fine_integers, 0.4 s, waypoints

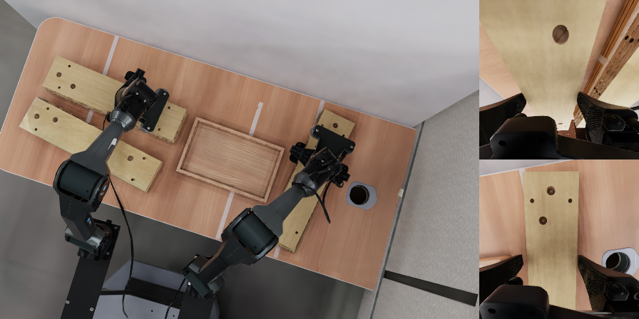R 380 -334 42, 16 -1 -99, -14 -99 -2, 99. L 360 207 75, 3 41 -91, -100 6 0, 91. Camera 137 -197 1521, 12 4 -99, 33 -94 0
38003,-33392,4159,-31193,2282,-2558,9855,35991,20742,7539,-19224,20372,4112,9133

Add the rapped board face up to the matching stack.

38323,-33617,3265,-31211,2240,-2779,9980,35934,20824,6938,-19230,20281,4123,5074
